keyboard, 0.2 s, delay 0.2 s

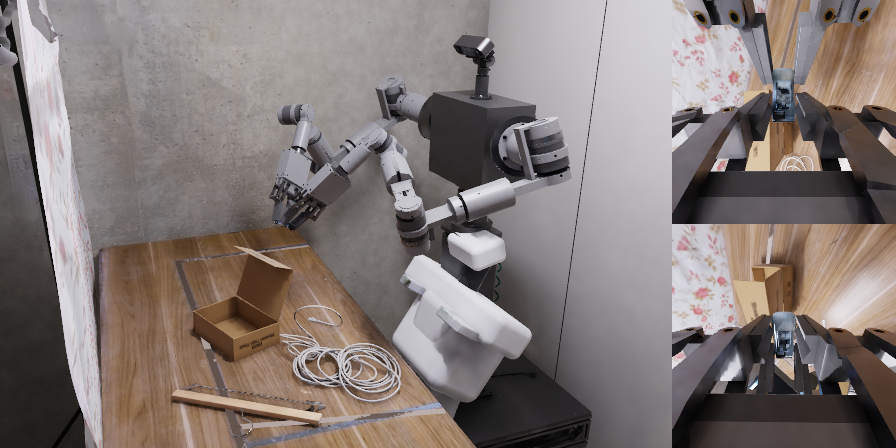R -159 619 1744, -21 77 -60, 63 57 52, 25. L -131 617 1712, -70 71 5, 62 58 53, 27. Camera 891, 0 34 94, 100 0 0

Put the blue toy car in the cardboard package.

R> a1 r1 s1 x9 L> x13
